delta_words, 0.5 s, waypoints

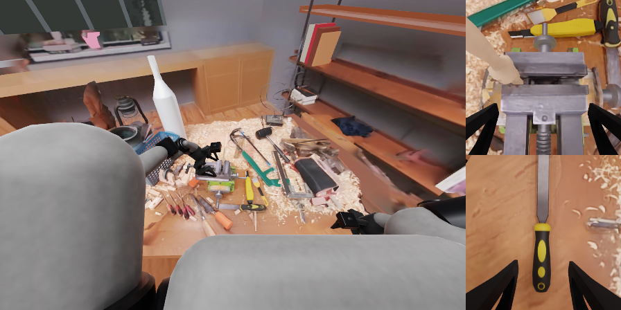R 351 578 184, -51 86 2, 3 0 100, 49. L -78 569 471, 63 78 -4, -6 0 -100, 89. Base. Camera 677, 0 72 69, 100 0 0

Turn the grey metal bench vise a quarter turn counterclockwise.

R away 1 tipleft 1 open 1 L right 3 down 8 tipnear 1 cw 1 B499500500
